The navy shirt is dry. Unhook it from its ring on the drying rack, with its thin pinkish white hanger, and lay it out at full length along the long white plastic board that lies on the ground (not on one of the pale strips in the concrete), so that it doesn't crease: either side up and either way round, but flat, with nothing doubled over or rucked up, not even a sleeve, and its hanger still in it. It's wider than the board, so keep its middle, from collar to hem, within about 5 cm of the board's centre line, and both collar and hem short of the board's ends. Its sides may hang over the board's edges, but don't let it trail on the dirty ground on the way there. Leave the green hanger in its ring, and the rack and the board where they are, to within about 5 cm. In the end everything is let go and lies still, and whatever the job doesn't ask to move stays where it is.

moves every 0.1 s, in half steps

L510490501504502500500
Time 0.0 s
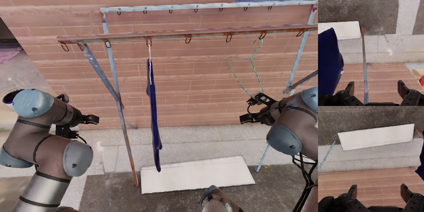C545 R601638358499588547400498501087 L415635356497588548400498497088

L520482504508502499500
L551454509518506498495
L580430514528510495495
L612400519540514494490
L637376524549516491490
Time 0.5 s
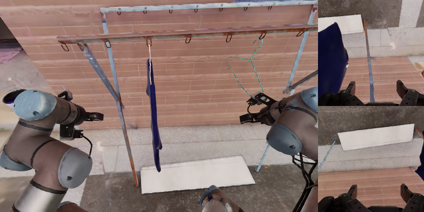C545 R601638358499588547400498501087 L424628358500582557400500501084

L654360529555518490488
L664350532559520490490
L667346540561520490488
L669342545561522488490
L668342554561522488489
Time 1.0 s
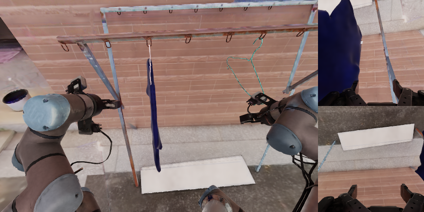C545 R601638358499588547400498501087 L448606364510561578401502512071

L667342558561522488490
L665346566559520488489
L664346570559520490490
L652358569555518490490
L641368566551516491491
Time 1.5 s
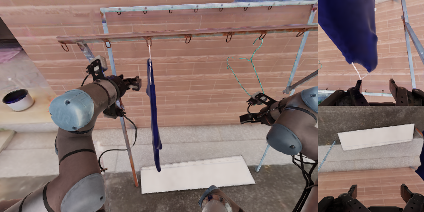C545 R601638358499588547400498501087 L472583374523534591403502524059

L612394555542514494494
L587418542532510495495
L555446529522506498500
L534468517514504499500
L519482508508502499500
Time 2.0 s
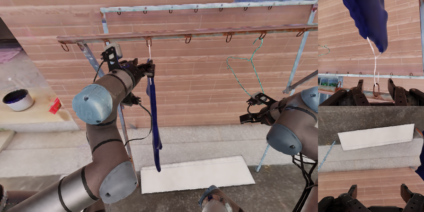C545 R601638358499588547400498501087 L484572380528518594404500529053

L508492503
L504496502
hold
hold
hold
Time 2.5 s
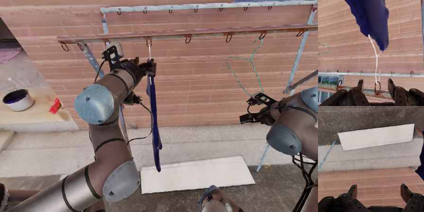C545 R601638358499588547400498501087 L485571380528517594404500529053

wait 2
L503510514500494500500
L507522527500486500500
L511542553502472500491
L516560575504462498491
L517570589506458499484
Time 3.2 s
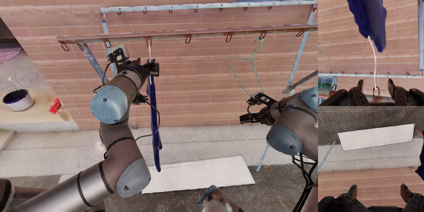C545 R601638358499588547400498501087 L487575386519516597402500520050

L518576597506460499484
L512572597504468500483
L508566596502478500486
L505556588502486500485
L502546580502492500487
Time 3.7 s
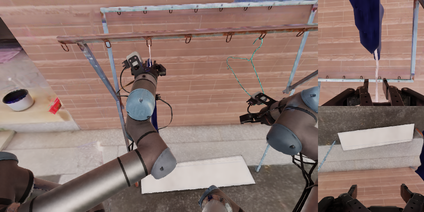C545 R601638358499588547400498501087 L489585400504514599400500504031

L502536562500496500490
L501528548500498500492
L499518532500500500474
L500510518500500500476
L499506510500500500478
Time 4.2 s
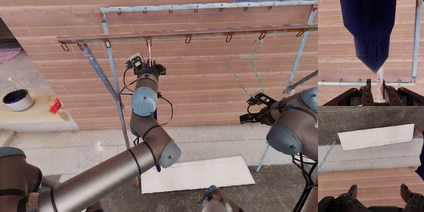C545 R601638358499588547400498501087 L489589407503514599400500503016

L498502504500500500478
L498502502500500500490
L498502502500500500494
L500502502500500500494
L500502502500500500494
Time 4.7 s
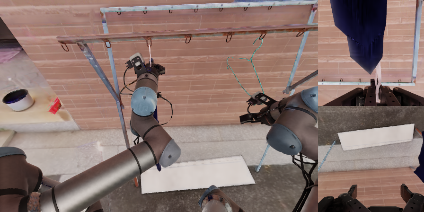C545 R601638358499588547400498501087 L489589407503514599400500503007

hold
hold
hold
hold
hold
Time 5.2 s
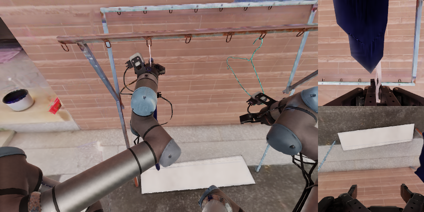C545 R601638358499588547400498501087 L489589407503514599400500503007

hold
hold
hold
L501488506514500501494
L499476514526500501494
L500470516543500504494
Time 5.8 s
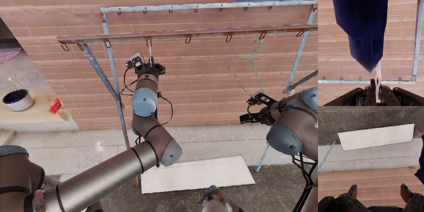C545 R601638358499588547400498501087 L489588408503509600400499504007

L496468517555500503494
L495470515559500504494
L497472508561500504494
L496472504557500504494
L496470498555498505494
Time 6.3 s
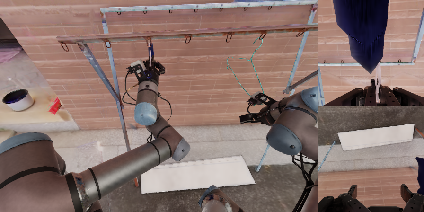C545 R601638358499588547400498501087 L489584411504481598400496503007

L497468494549498503494
L497468490544498502494
L499470486534500501494
L500470482524500502494
L502472478516500500494
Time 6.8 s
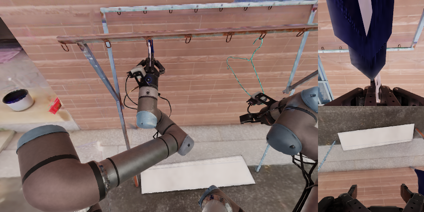C545 R601638358499588547400498501087 L489579409504461592400494502007

L502472476508500501494
L504474459500500500494
L505478445492500499494
L504492423476500496494
L507508409463500496494
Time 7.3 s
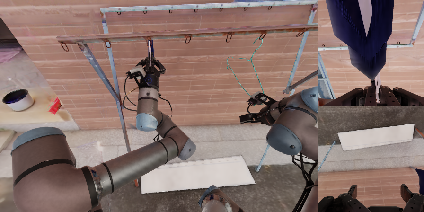C545 R601638358499588547400498501087 L489576403504462593400494502007

L505530411455500496494
L504546417451500497494
L506560437460502498494
L509570453470504497494
L520604460474510497494
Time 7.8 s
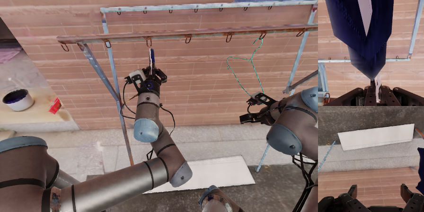C545 R601638358499588547400498501087 L491583392504483599400497504007

L530634463476514496494
L540662462476518496494
L546680461474522497494
L557688462473526495494
L565692463475530494494
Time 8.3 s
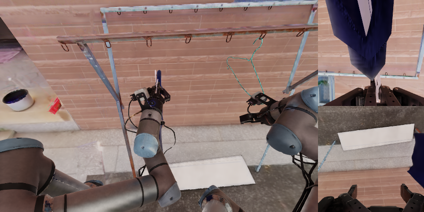C545 R601638358499588547400498501087 L497607387513496599401499513007

L577690468477536494494
L590686473477540494494
R494504503502498500500 L604680480479546494494
R490508503504496500500 L615674484481552494494
R475518509510488499500 L624668490483556494494
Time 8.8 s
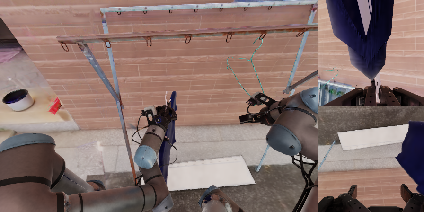C545 R601639358499588548400498501087 L511635384535506594406505534007

R461528514516482498500 L630662493485560493494
R440542520524472498500 L634658495487562493494
R424554528530464495500 L636656494487562493494
R405566534538456494494 L634652495489562491494
R391576537544450494494 L632648495489560491494
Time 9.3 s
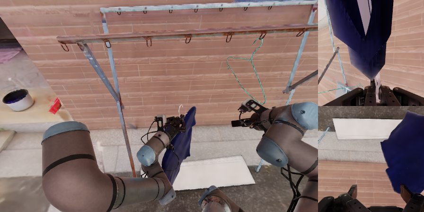C545 R592645361492581558401500486087 L532659383562511577422511561007

R381582538546446493492 L624638496489556491494
R375586539548444493490 L616630496489554493494
R377584538548444493493 L606618497491548493494
R379582536548446493495 L596606496491544495494
R391576533544450494495 L584592498493538495494
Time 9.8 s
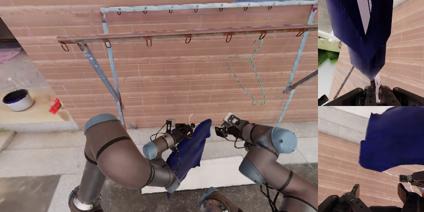C545 R575658367476566571409510461077 L549678383581512557442517579007

R398568528540454494500 L574580497493534495494
R414558523532462497500 L560566498496528496494
R428550519528468497500 L550554497496524496494
R445536514520476498500 L538540498498518496494
R459528508514482499500 L528530499498512498494
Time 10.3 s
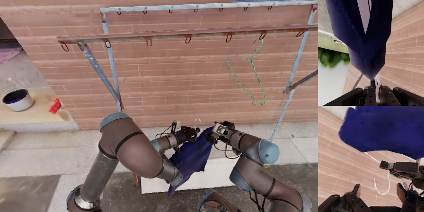C545 R563666371464554576418520447074 L558688383589512545454520586007

R472518505510488499500 L518518498498508498494
R482510502506492499500 L512510499
R488506501 L506504499
R492502501
R494502501
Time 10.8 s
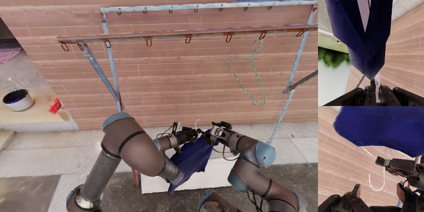C545 R560668372461552576420522444074 L559690383590512542456521587007

R496502500
hold
hold
hold
hold
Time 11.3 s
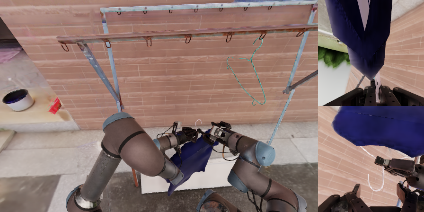C545 R560668372461552576420522444074 L559690383590512542456521587007

hold
hold
hold
hold
hold
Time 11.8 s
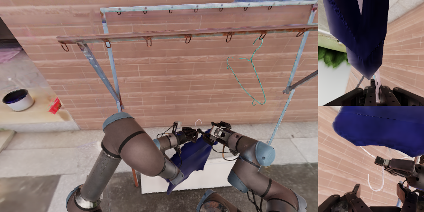C545 R560668372460552576420522444074 L559690383590512542456521587007

hold
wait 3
R497504508
R492510517498502500500
R483522534
R475532547496502502500
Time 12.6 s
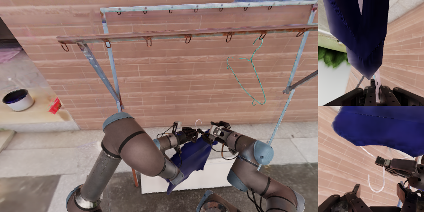C545 R559669374461552576420522444074 L559690383590512542456521587007

R470540557494502503494
R466546564494502505494
R466544564494502505492
R468542561496502502490
R473534549496502502495
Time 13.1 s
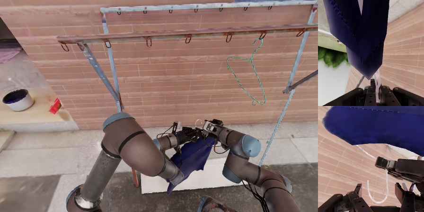C545 R555675382461554575419519444068 L559690383590512542456521587007

R478526538
R484518526498502502460
R489510515500502500460
R493506509500500500460
R496502504500500500460
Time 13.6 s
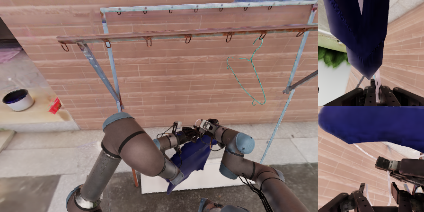C545 R553678386462554575418518445052 L559690383590512542456521587007

R498500502500500500460
R498500500500500500460
R498500500500500500460
R498500500500500500460
hold
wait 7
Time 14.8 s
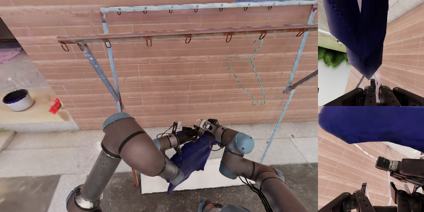C545 R553678386462554575418518445049 L559690383590512542456521587007

L502500500500500500529
L502500500500500500529
L502500500500500500529
L502500500500500500529
L500500500500500500519
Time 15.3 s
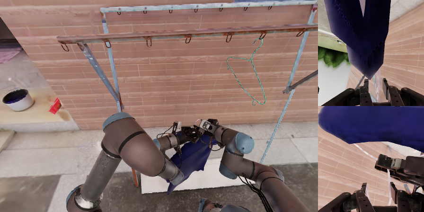C545 R553678386462554575418518445049 L560690383590511542456521587034

hold
hold
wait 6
R504500500 L489498495500500500506
R510500501500498500490 L481494492500500500506
R526500501500496500490 L451486477500500500510
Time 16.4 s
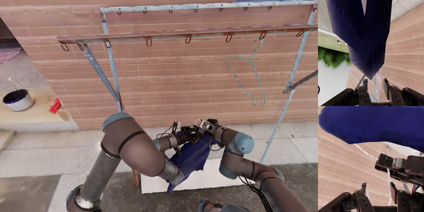C545 R552678386461554574419518444049 L559690382590512542456521587037

R542502502500496500490 L424478465500500500510
R569502503502494500490 L393470450500500502510
R587502503502492500490 L367462441500500502508
R611502505504488500490 L351456437499498508508
R629502505504486500490 L339454436495496515507
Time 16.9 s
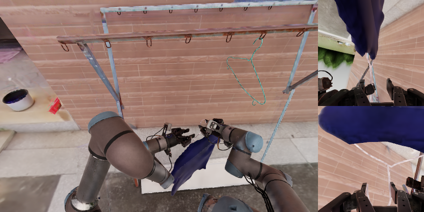C545 R562678387457554573422518441049 L543685375590513542456521587049

R655502505506484501490 L333450440492494523500
R673500505506482501490 L330450445489492531500
R691500505506478501490 L326450449488490537500
R706500508506476499490 L324450451486488542500
R714502509506472499490 L324450453484488544500
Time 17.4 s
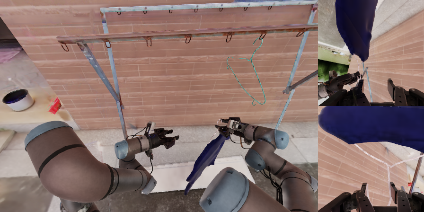C545 R587679388449552569429520433049 L517676368584529545449517584052

R718504510504468498490 L322450453482488546500
R721508514504464496490 L322450453483488548500
R721510518501460492490 L322450451483488548500
R719516522499456490490 L320450452483488548500
R720518524497452486490 L320448452483486548500
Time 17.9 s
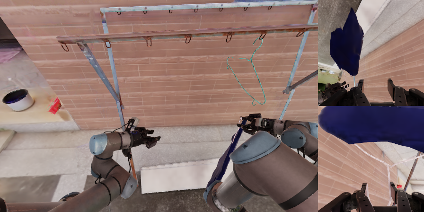C545 R619680391439554558444523420049 L491669362571552547440511579052

R716522531494446484490 L327448455484488546500
R716524533494442482490 L335448456484488544500
R707528536492440481490 L355454460486490538500
R701528538492440479490 L374460464487490533500
R687528538492442479490 L405470473490492525500
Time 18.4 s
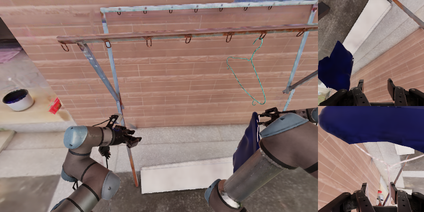C545 R651683397430562537472524407049 L468662356555570546434503575052

R673528537492444479490 L430478481494494519500
R652526535492448481490 L455486488497496512500
R640524532492452481490 L473490493499498508500
R624522530492456483490 L485494495
R613520527492460485490 L494496499
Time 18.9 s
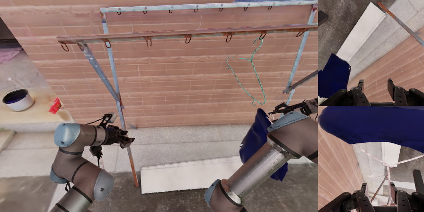C545 R674686403430570516500522402049 L461659354549574546432500573052

R597518522493466487490
R586516520495470488490
R570514515495476490490
R558512512495480492490
R543510508497484494490
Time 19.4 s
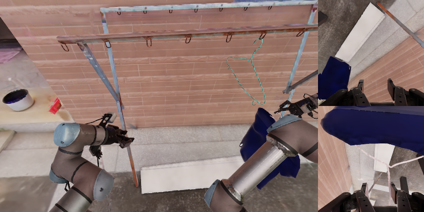C545 R686688406433574504515519403049 L461659354549574546432500573052

R533508505498488496490
R520506502498492498490
R512504501
R506504499
R502502498
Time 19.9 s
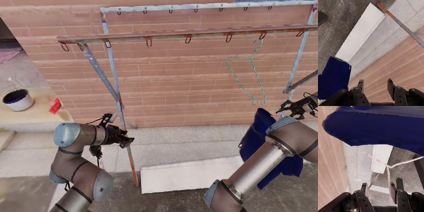C545 R690689407434575501519518404049 L461659354549574546432500573052

hold
hold
hold
hold
hold
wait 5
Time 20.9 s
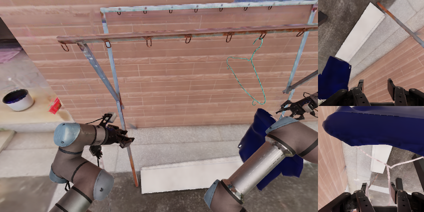C545 R690689407434575500520517404049 L461659354549574546432500573052

hold
hold
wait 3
R496502500
R490506499
R472514497502500500490
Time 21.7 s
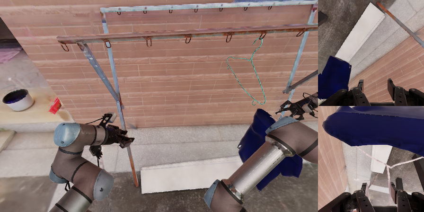C545 R689690407434575500520517403049 L461659354549574546432500573052

R453518495
R425526493
R400530490502498500490
R376532488
R358534486
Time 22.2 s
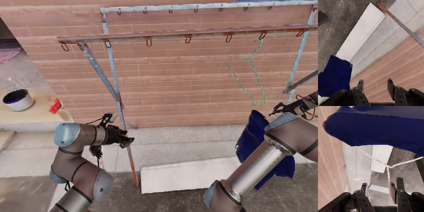C545 R678694406434575500520518404049 L461659354549574546432500573052

R344538483502498500490
R335542482
R331552483
R329562483502498498490
R329580483
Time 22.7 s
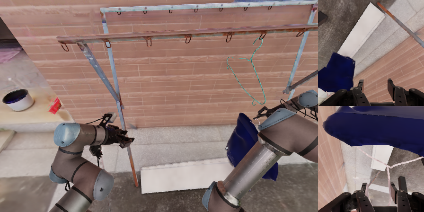C545 R654701403434575501521519404048 L461659354549574546432500573052

R331594483
R333610482502500498490
R337620482
R339628482502500498490
R339632482
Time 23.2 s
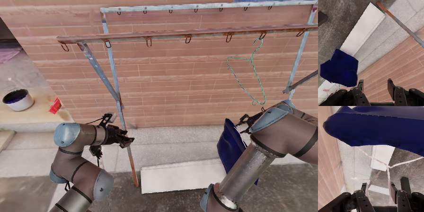C545 R629718401435576501521520404048 L461659354549574546432500573052

R341634482502500496490
R341636482
R342636484
R342636484502498496490
R342640484
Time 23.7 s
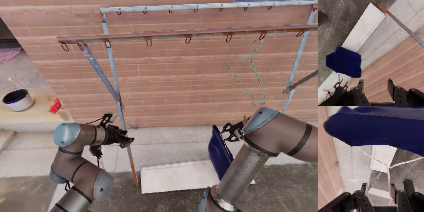C545 R606738399436577502522520404048 L461659354549574546432500573052

R341642482502498496490
R341644482501498494490
R343644481501500492490
R343646481501500492490
R343648481501500490490
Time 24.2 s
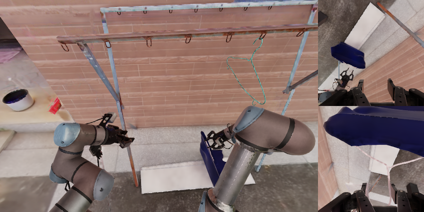C545 R583760397439579502523520405048 L461659354549574546432500573052

R345650481501500490490
R345652481501500488490
R345654481501498488490
R345654481501498488490
R345656481503498486490
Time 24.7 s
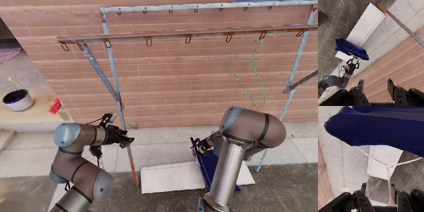C545 R559782394444583502524519405048 L461659354549574546432500573052

R345656481503500486490
R347656481503500486490
R350654483503500486490
R354654482502500484490
R358654482502500482490
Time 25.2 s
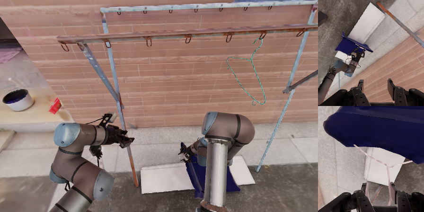C545 R537805392450587503526518405048 L461659354549574546432500573052

R362654484502500480490
R366652483502500478490
R372652485503498474490
R378652486503498472490
R382648488505498469490
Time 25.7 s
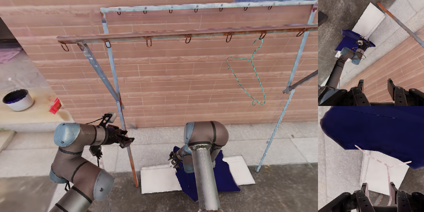C545 R517828390461592504529516406049 L461659354549574546432500573052

R388646487505500467490
R394642486505500465490
R398640488504500461490
R404634487506500459490
R410630489506500457490
